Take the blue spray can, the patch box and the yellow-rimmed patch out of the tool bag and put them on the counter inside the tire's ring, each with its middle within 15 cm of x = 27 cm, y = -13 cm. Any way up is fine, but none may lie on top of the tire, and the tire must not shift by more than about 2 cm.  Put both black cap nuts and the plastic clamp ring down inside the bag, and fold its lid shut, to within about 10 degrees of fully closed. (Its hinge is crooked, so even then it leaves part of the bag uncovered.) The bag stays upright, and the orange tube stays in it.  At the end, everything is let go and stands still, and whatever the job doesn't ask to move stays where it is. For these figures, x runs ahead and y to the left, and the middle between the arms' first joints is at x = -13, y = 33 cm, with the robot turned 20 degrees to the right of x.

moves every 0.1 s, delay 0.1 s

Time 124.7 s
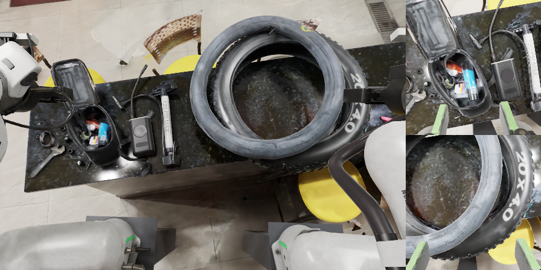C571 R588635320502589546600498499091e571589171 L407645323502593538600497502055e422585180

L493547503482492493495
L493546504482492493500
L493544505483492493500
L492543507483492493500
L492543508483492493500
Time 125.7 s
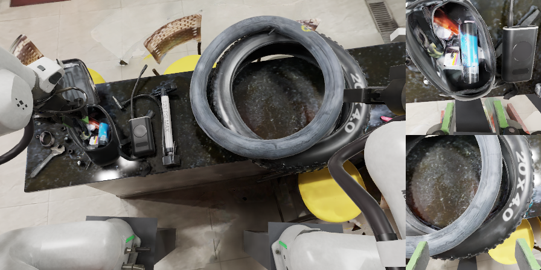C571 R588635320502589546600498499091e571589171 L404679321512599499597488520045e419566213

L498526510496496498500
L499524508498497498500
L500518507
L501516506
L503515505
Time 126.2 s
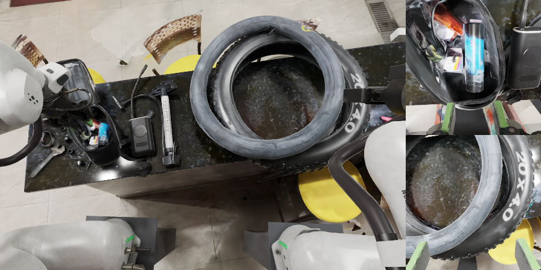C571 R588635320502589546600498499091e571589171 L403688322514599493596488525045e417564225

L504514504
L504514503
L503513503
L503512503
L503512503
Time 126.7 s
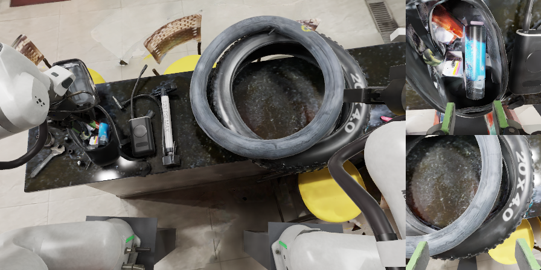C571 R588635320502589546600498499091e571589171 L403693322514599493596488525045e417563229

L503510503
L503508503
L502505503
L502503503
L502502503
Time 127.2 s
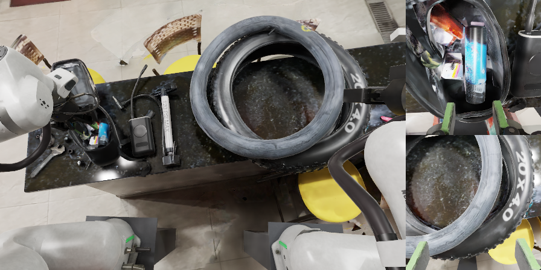C571 R588635320502589546600498499091e571589171 L403695322514599493596489526045e417563231

L502502503
L501502502
L501501501
hold
hold
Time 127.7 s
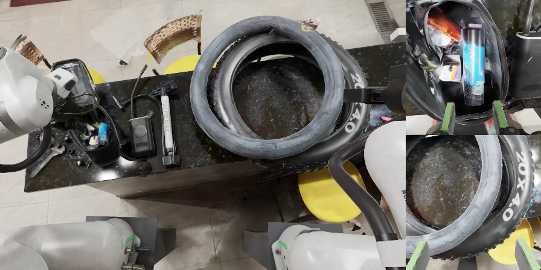C571 R588635320502589546600498499091e571589171 L404696323515599494596487525045e416563232

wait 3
L501509500500503500500
L503518499500506500500
L504527498500505500500
L505532497500503500500
L504531497
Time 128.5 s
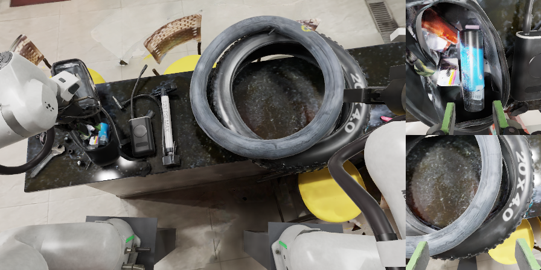C571 R588635320502589546600498499091e571589171 L405701322515599494597487521045e416563235

L503528498
L503524499
L502521499
L502519499
L502517499
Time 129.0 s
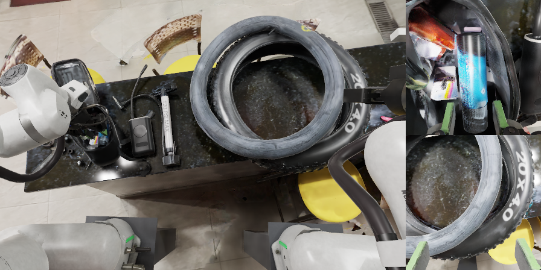C571 R588635320502589546600498499091e571589171 L406710322515599494597487520045e416563243

L502512499
L502510500
L501509500
L501507500
L501508499
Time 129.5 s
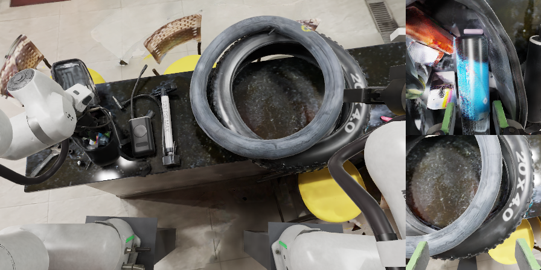C571 R588635320502589546600498499091e571589171 L407714321515599494597487520045e416564248

L502508499
L502508499
L502508499
L501506499
L501504500
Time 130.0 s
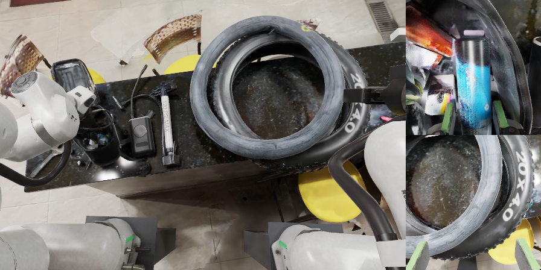C571 R588635320502589546600498499091e571589171 L407717321515599494597487520045e416564250

L501502500
hold
hold
hold
L501500500500500500460
L501500500499500500460
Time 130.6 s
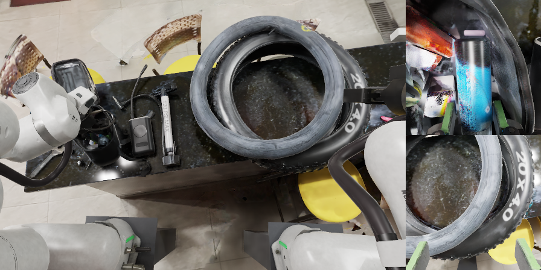C571 R588635320502589546600498499091e571589171 L407717321515599494597487520044e416564251

L500500500499500500460
L500500500499500500465
L500500500499500500465
L500500500499500500465
hold
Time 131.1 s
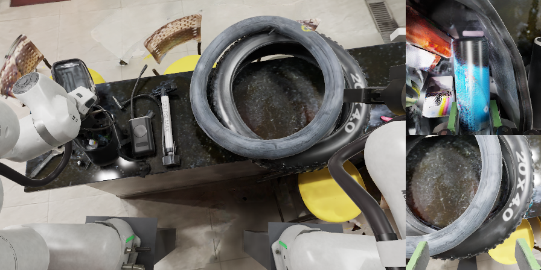C571 R588635320502589546600498499091e571589171 L407717321515599494597487520035e416564251

hold
hold
hold
hold
hold
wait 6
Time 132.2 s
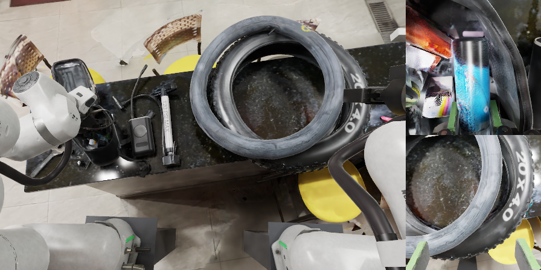C571 R588635320502589546600498499091e571589171 L407717321515599493597487520035e416564251

L498488498
L495477497
L492463496
L490451496
L489443496503499499490
L489440495504499499490
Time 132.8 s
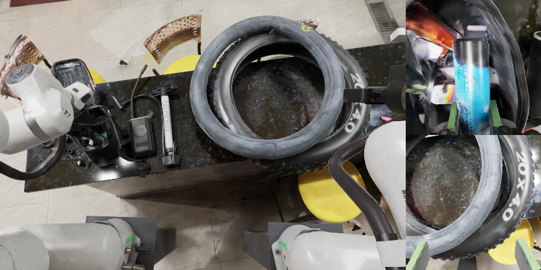C571 R588635320502589546600498499091e571589171 L405709321514598489597488520035e416564244

L496441495505501499490
L502443496506503500490
L517453500507504500490
L530463503507504501490
L541475506506504501490
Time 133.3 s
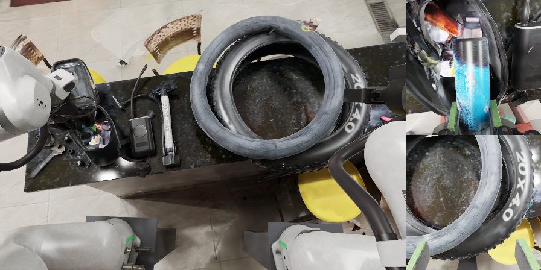C571 R588635320502589546600498499091e571589171 L404693321514599493598487518035e416563229

L549485507505504501490
L553491508505504500490
L554493508505504500490
L552494510506503499490
L551493513507503499490
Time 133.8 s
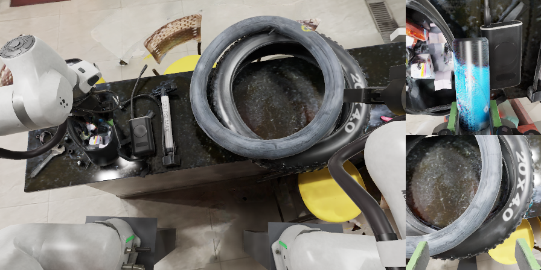C571 R588635320502589546600498499091e571589171 L422688324510599494599491510035e418564224

L551492515507503498490
L550492516507503498490
L551493518507503498490
L552494520507502498490
L551496520506502498490
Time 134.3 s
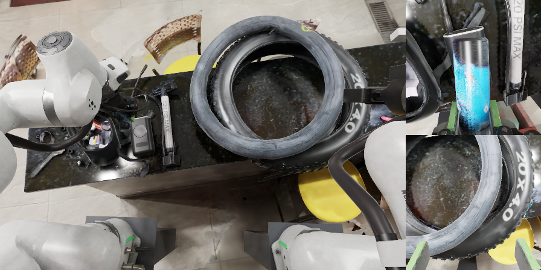C571 R588635320502589546600498499091e571589171 L439686327509600498600491505035e419563226

L552497521506502498490
L552497521506503498490
L551497521505503498490
L552497521505503498490
L552496521505502498490
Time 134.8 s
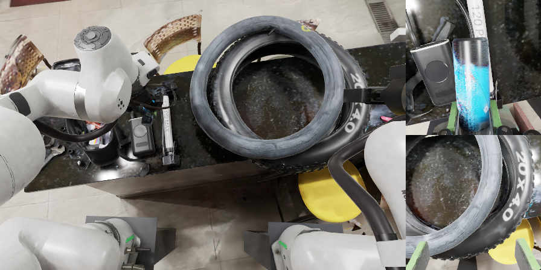C571 R588635320502589546600498499091e571589171 L455685331508600501600493500035e422563230

L553497521505502498490
L553497521506502498490
L552497521506503498490
L551498521506503499490
L550498521506504499490
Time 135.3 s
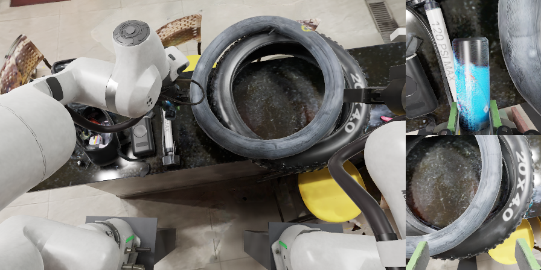C571 R588635320502589546600498499091e571589171 L474684336508600504600493495035e426563238

L550498522506504499490
L551499522505504499490
L551499522505503499490
L552500522505503499490
L553500522506503499490
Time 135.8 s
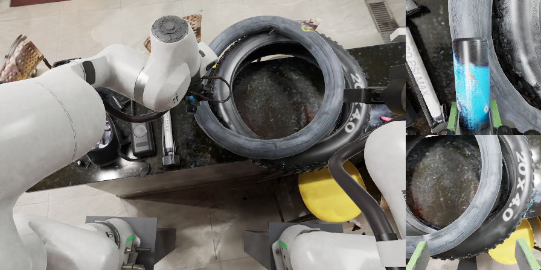C571 R588635320502589546600498499091e571589171 L491684341506600507599495490035e430564247

L554501521506504499490
L555501521505504498490
L555501521505504498490
L555501521505504498490
L555502520505504498490
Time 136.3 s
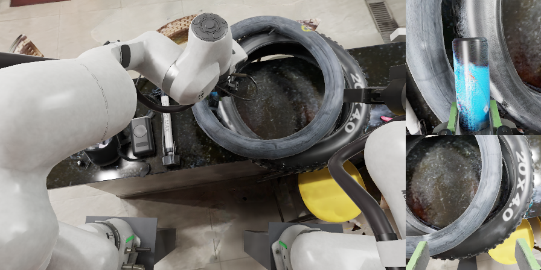C571 R588635320502589546600498499091e571589171 L508686346505599511599497485035e436567258

L556502519505504498490
L556502518505504498490
L556502518504504498490
L556502518504504498490
L556501518504504499490
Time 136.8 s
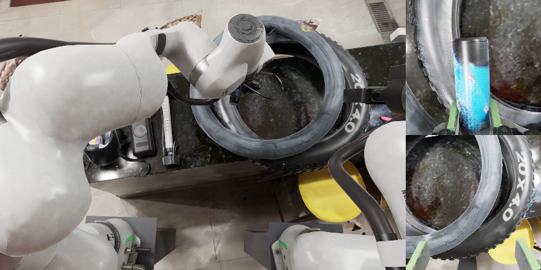C571 R588635320502589546600498499091e571589171 L525688350506599515598497480035e442573268

L555503517503504500490
L554504517503504500490
L553508517503504500490
L551512517504505500490
L548518517504505500490
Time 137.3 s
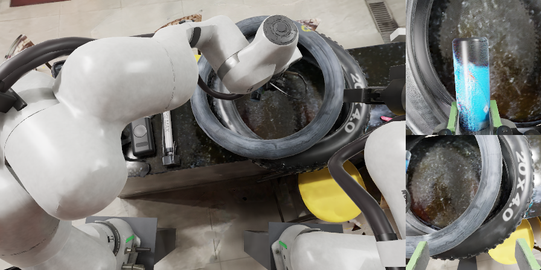C571 R588635320502589546600498499091e571589171 L542691354506598518597499475035e451581276

L546523516504504500490
L541529515503503500490
L537533513
L531536512
L527538511
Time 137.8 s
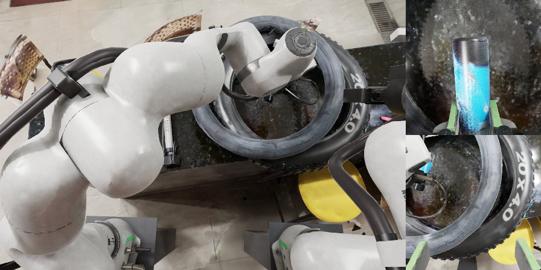C571 R588635320502589546600498499091e571589171 L554704357504598519596501472035e460592283

L523539511502500498490
L521536510503501497490
L519525509503501496490
L518520508503501496490
L517514508503501496490
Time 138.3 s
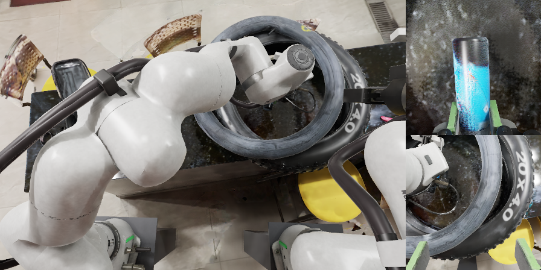C571 R588635320502589546600498499091e571589171 L556719358502598518596503472035e466601288

L516511508504501496490
L516509507504501496490
L515506506504501496490
L514504505503502495490
L514502505503502495490
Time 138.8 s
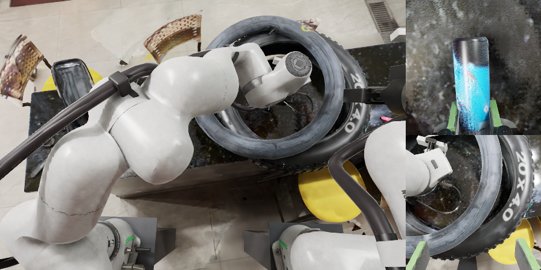C571 R588635320502589546600498499091e571589171 L557726359502598518596503473035e468605289

L513501506503502496490
L512501506503501496490
L512501506503501496490
L512502505503501496490
L512501504503502496490
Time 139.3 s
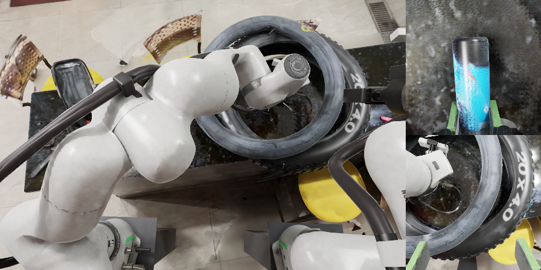C571 R588635320502589546600498499091e571589171 L557728359503598518596502473035e469607290

L512500504503502496490
L511500504503502496490
L511500503503501496490
L511500503503501496490
L509500502502501497490
L506500501
L503500500
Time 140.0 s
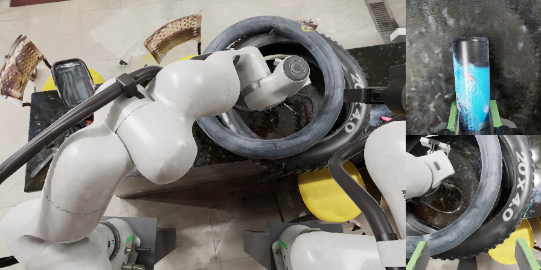C571 R588635320502589546600498499091e571589171 L560728360506598521596500471035e470608289

hold
hold
hold
hold
L500500500500500500514
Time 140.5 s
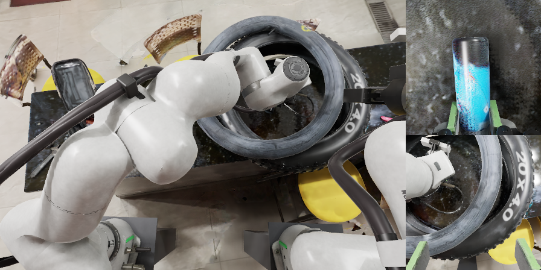C571 R588635320502589546600498499091e571589171 L560728360506598521596500471035e470608289

L500500500500500500509
L500500500500500500509
hold
L500497501
L500495502
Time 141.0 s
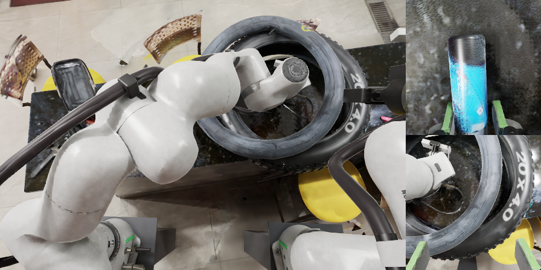C571 R588635320502589546600498499091e571589171 L560729360506598521596500471044e470608290

L500495501
L499496500
L499497499
L498498499
L498498499
L498486499
L498474499
L497461498500499501500
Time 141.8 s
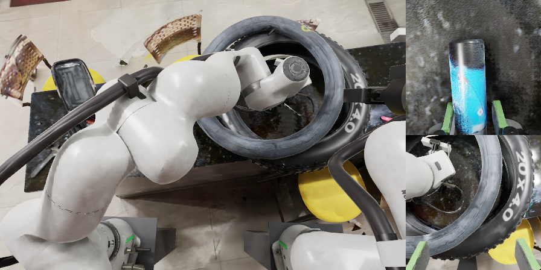C571 R588635320502589546600498499091e571589171 L561727361507597522596499471044e470607289

L495452496499498502500
L490449492497493502500
L487448488496488502500
L482451485495484502500
L477454483495482503500
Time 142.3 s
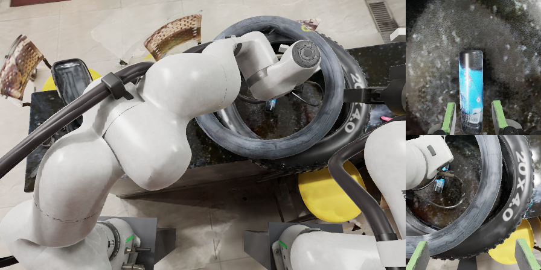C571 R588635320502589546600498499091e571589171 L561711363506597524598500478044e467600286

L470458481495481503500
L465461481495481503500
L458466480495480503500
L453470479495480503500
L448477477495480503500
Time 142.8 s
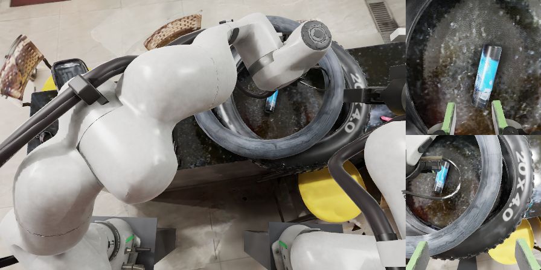C571 R588635320502589546600498499091e571589171 L552694361498597523600501504044e462590280

L445482476495480502500
L443487475495481502500
L442491475495482502500
L441493474495483502500
L441494474495484502500
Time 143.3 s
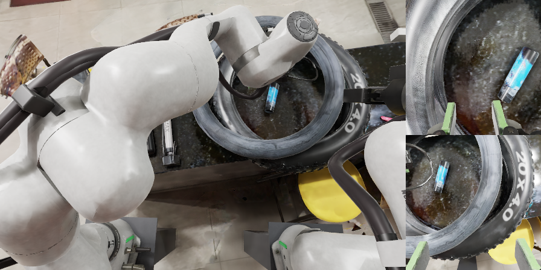C571 R588635320502589546600498499091e571589171 L537689358492598520597503525044e456582274

L442495474496484501500
L442495474496484501500
L443495474496484501500
L444495474496484501500
L444495474496484501500
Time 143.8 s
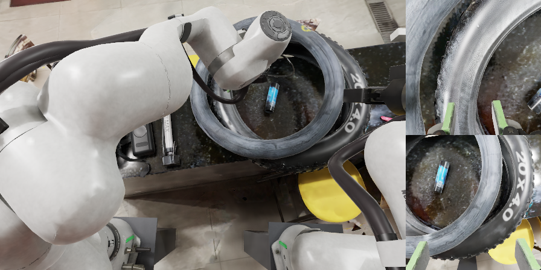C571 R588635320502589546600498499091e571589171 L517688354486598517589505545044e447574267

L445496474496484500500
L445496474496483500500
L445497474496483500500
L445498474496484501500
L446498474496484501500
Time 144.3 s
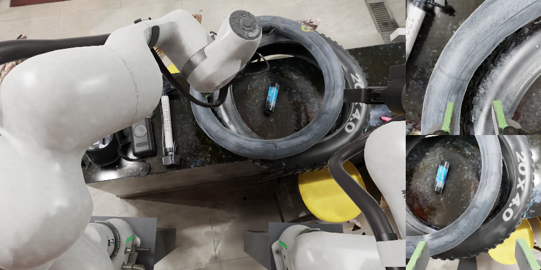C571 R588635320502589546600498499091e571589171 L498687351482598512578506562044e440569261

L447499474496484501500
L447499474496484500500
L448500474496484500500
L448500474496483500500
L448500473496483500500
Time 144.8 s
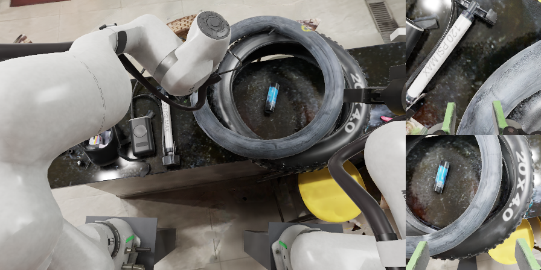C571 R588635320502589546600498499091e571589171 L482687347479597508565508575044e434566256

L449501473496484500500
L450502474496484500500
L450502474497484500500
L451503474497484500500
L451503474497484500500
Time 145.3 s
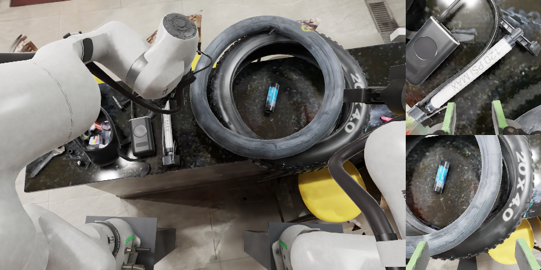C571 R588635320502589546600498499091e571589171 L462688342477597501547510588044e427564250

L451503474497484500500
L451503475497484500500
L452503476497484500500
L452503476497484500500
L452503476497484501500
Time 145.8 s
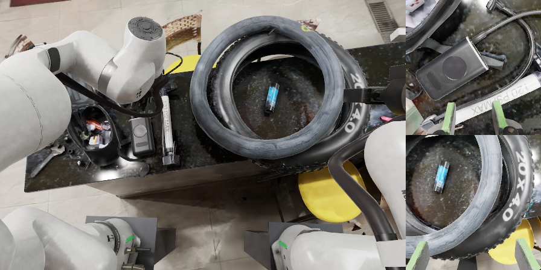C571 R588635320502589546600498499091e571589171 L444690337477597495528512595044e423563246

L452503476497484501500
L452503477498484501500
L451503477498485501500
L451503478498485502500
L451503478498485502500
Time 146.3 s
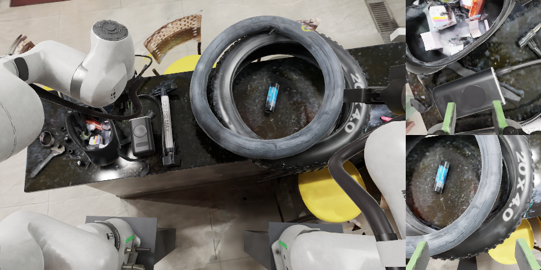C571 R588635320502589546600498499091e571589171 L428692333478597489510513599044e419563243

L451503479498485502500
L452503479498486502500
L466501482498490501500
L470503483498491501500
L474505484498492501500
